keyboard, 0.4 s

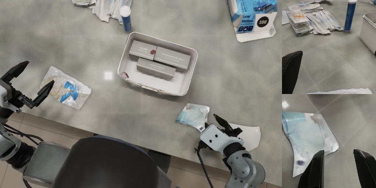R 214 605 -39, -20 76 62, 60 -40 69, 31. L -269 523 89, 59 25 77, 80 -3 -60, 82. Camera 695, 0 100 7, 100 0 0

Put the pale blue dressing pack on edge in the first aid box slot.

R> a7 f11 w3 i3 q7 l7 x1
